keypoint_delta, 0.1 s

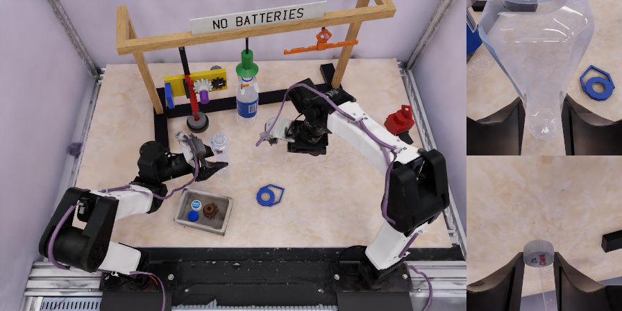R 191 823 480, -9 98 17, 6 -17 98, 29. L -63 812 447, 93 7 36, 35 10 -93, 34. Camera 960, -3 87 49, 100 4 0

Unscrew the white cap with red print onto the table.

R479551511522498504512512447 L494500498495496505523504444
